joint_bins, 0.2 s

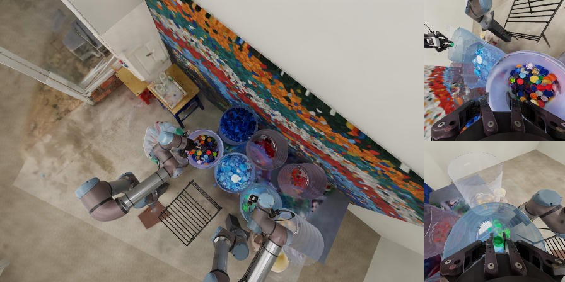R joints 85 -104 104 -78 -110 -58, 335 -372 323, -23 -32 -92, -83 55 1, 23. L joints 64 -89 111 -140 -123 -45, 505 133 316, 14 -67 -73, -15 72 -68, 46. Camera 476 56 1569, 8 4 -100, 43 -90 0

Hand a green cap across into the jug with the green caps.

128 128 128 128 128 129 177 123 130 125 136 138 127 119
